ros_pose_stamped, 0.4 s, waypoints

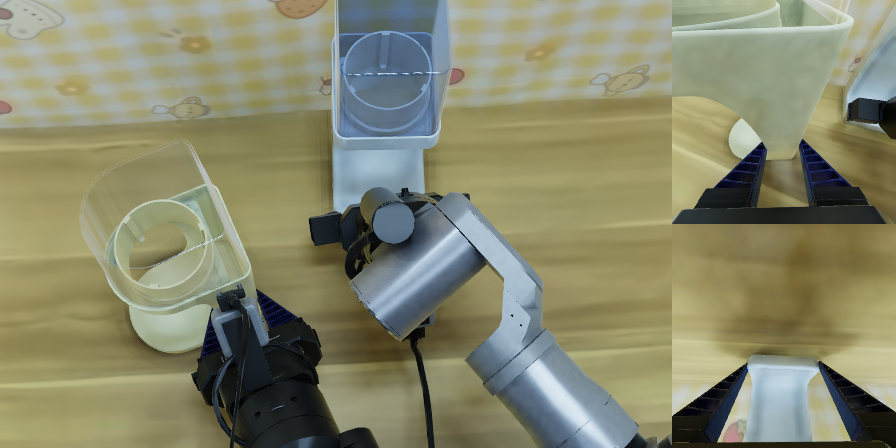R 512 -117 18, 40 2 -91, -4 100 0, 102. L 412 50 65, 84 24 -50, 27 -96 0, 45. Camera 184 -25 1022, 30 -4 -95, -12 -99 0
right_pose: {position: {x: 0.5118, y: -0.1174, z: 0.0178}, orientation: {x: -0.021, y: 0.978, z: 0.005, w: 0.206}}
right_gripper: {position: 0.1024}
left_pose: {position: {x: 0.4124, y: 0.0502, z: 0.0655}, orientation: {x: -0.857, y: -0.117, z: -0.497, w: 0.070}}
left_gripper: {position: 0.0452}

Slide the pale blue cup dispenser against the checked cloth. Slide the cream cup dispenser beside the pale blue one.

right_pose: {position: {x: 0.5122, y: -0.1172, z: 0.0174}, orientation: {x: -0.025, y: 0.979, z: 0.006, w: 0.203}}
right_gripper: {position: 0.1034}
left_pose: {position: {x: 0.4124, y: 0.0502, z: 0.0654}, orientation: {x: -0.856, y: -0.117, z: -0.498, w: 0.070}}
left_gripper: {position: 0.0778}
